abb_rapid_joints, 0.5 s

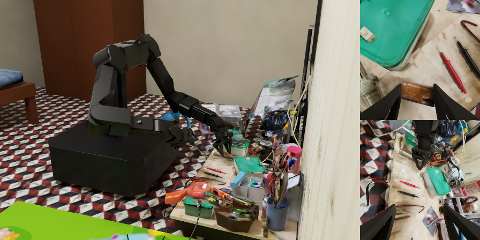R joints -29 51 54 -94 -2 29 -8, 524 -166 221, 40 77 -49, 82 -7 56, 69. L joints 31 -4 -26 52 12 -21 -45, 655 54 79, 43 -34 -84, -63 -77 0, 44. Torso joints 315. Base. Camera 1015 -1577 878, -34 88 -34, 93 36 0
T_ROB_R: MoveAbsJ [-28.9,51.2,53.8,-94.0,-2.1,29.4,-7.7], vmax, fine, tool0;
T_ROB_R: g_MoveTo 68.8;
T_ROB_L: MoveAbsJ [30.6,-4.2,-26.0,51.9,11.9,-21.2,-44.8], vmax, fine, tool0;
T_ROB_L: g_MoveTo 43.8;
Set_torso [314.5];
Set_base [0.0,0.0,0.0];

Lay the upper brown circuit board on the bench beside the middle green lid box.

T_ROB_R: g_MoveTo 69.9;
T_ROB_L: MoveAbsJ [32.3,-2.6,-27.8,40.9,9.6,-21.2,-36.3], vmax, fine, tool0;
T_ROB_L: g_MoveTo 0.0;
